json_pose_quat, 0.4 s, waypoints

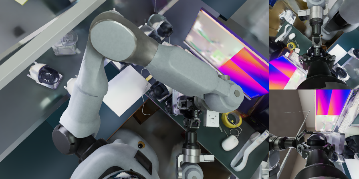R 399 -6 389, 77 64 8, 6 5 -100, 102. L 383 -20 371, 2 2 -100, -64 77 0, 101. Camera 117 67 1182, 19 18 -96, 68 -73 0
{"right": {"position": [0.399, -0.006, 0.389], "rotation": [0.665, -0.614, 0.289, -0.311], "gripper": 0.102}, "left": {"position": [0.383, -0.020, 0.371], "rotation": [0.015, -0.341, 0.940, 0.006], "gripper": 0.101}}

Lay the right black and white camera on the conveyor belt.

{"right": {"position": [0.387, -0.017, 0.384], "rotation": [0.662, -0.618, 0.291, -0.309]}, "left": {"position": [0.382, -0.021, 0.372], "gripper": 0.060}}
